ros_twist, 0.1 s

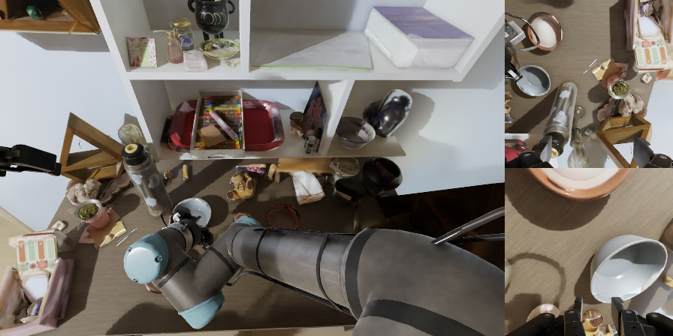R 426 115 96, 62 -17 -77, 60 73 33, 35. L 374 369 423, 45 0 -89, 0 100 1, 88. Camera 81 -3 765, 64 -5 -76, -5 -100 3

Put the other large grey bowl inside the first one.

right_twist: {linear: {x: 0.037, y: 0.000, z: -0.086}, angular: {x: 0.00, y: 0.00, z: 0.00}}
right_gripper: {position: 0.035}
left_twist: {linear: {x: 0.000, y: 0.000, z: 0.000}, angular: {x: 0.00, y: 0.00, z: 0.00}}
left_gripper: {position: 0.088}
